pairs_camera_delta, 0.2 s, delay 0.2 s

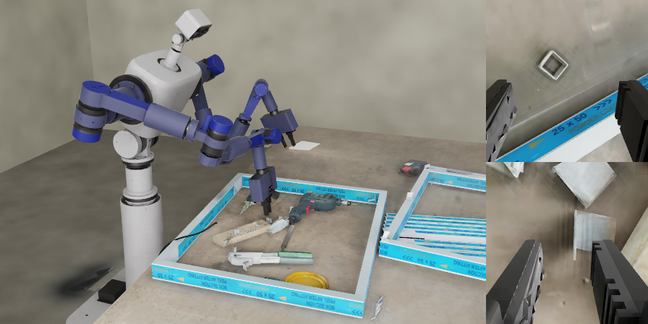R 91 179 1912, 16 95 27, -42 31 -85, 19. L 198 -78 2233, 43 85 30, 70 -10 -71, 40. Base. Camera 871, 0 -94 -34

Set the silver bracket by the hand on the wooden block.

R: position x=-1 y=+9 z=-1 grip=-1 | L: grip=-1
